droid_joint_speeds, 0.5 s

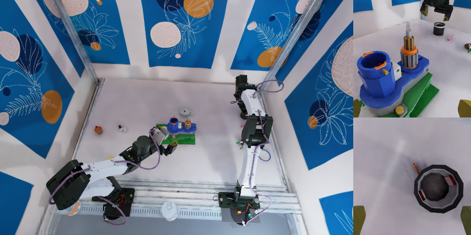R joints -2 134 123 -58 25 64, 533 -394 104, 30 -43 -85, -92 -38 -13, 87. L joints -45 66 21 32 -1 0, 257 51 169, 69 -68 -25, -71 -71 0, 88. Camera -165 18 991, 55 0 -84, 4 -100 3

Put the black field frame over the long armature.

[0.00, 0.00, 0.01, -0.01, 0.01, 0.00, 0.06, 0.00, 0.00, 0.00, 0.00, 0.00, 0.00, 0.05]
